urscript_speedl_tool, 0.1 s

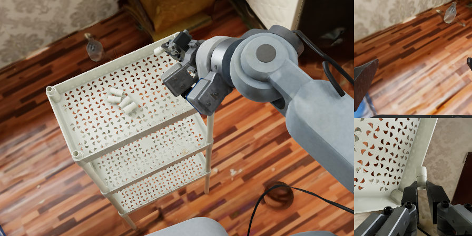R -57 792 470, -52 67 53, -58 -73 36, 12. L -643 1276 478, 6 59 81, 100 -3 -5, 101. Camera 1658, -4 92 38, 100 5 0

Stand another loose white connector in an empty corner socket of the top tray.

speedl(in_tool([-0.044, -0.005, 0.000, -0.05, -0.06, -0.73]), a=5) # right
rq_move(255) # right
speedl(in_tool([0.000, 0.000, 0.000, 0.00, 0.00, 0.00]), a=5) # left
rq_move(0) # left
